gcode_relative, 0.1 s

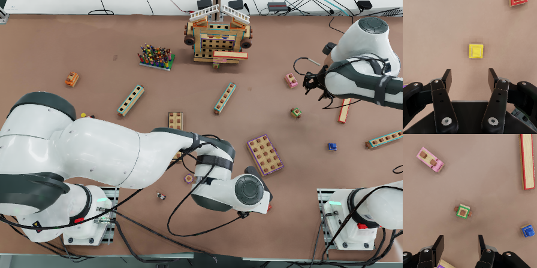R 406 -370 201, -1 -1 -100, -50 -86 2, 51. L 13 -46 126, 0 0 -100, -86 -51 -1, 56. Camera -49 58 1044, 33 1 -95, 1 -100 -1

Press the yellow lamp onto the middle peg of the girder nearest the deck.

T1 G91 G1 X0.0 Y-0.4 Z0.3 A0.0 B0.0 C0.0 S51.0
T2 G91 G1 X-1.3 Y-1.2 Z-12.8 A0.1 B-0.1 C0.0 S55.9
